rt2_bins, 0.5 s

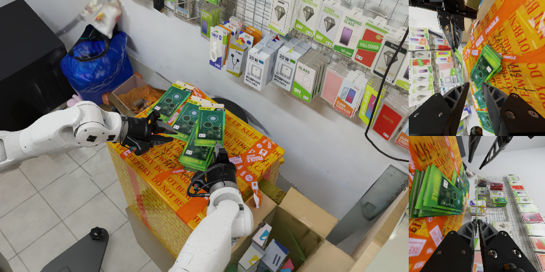R 650 -127 111, 62 77 -15, 11 11 99, 4. L 576 3 111, 75 -32 -58, -54 22 -81, 25. Camera 191 -552 959, 42 45 -79, 73 -68 0

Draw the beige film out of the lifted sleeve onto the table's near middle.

0 90 120 135 138 119 146 255 121 168 138 118 109 99 174
